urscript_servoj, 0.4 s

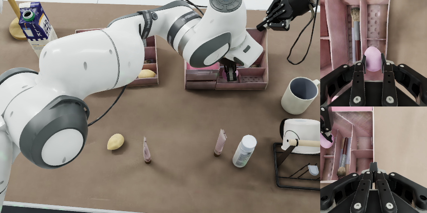R joints -17 46 28 -70 21 112 -97, 740 -228 118, -4 64 -77, 100 6 0, 3. L joints -32 45 -20 -74 16 130 35, 595 -136 60, 16 -18 -97, -98 -10 -15, 30. Camera -5 -3 863, 50 8 -86, 9 -99 -4
servoj([-0.2980, 0.8099, 0.4914, -1.2136, 0.3729, 1.9520, -1.7015]) # right
rq_move(246) # right
servoj([-0.5512, 0.7773, -0.3540, -1.2876, 0.2843, 2.2685, 0.6052]) # left
rq_move(167) # left

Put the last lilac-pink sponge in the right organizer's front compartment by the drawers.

rq_move(255) # right
servoj([-0.5491, 0.7706, -0.3507, -1.3112, 0.2911, 2.3026, 0.6004]) # left
rq_move(117) # left
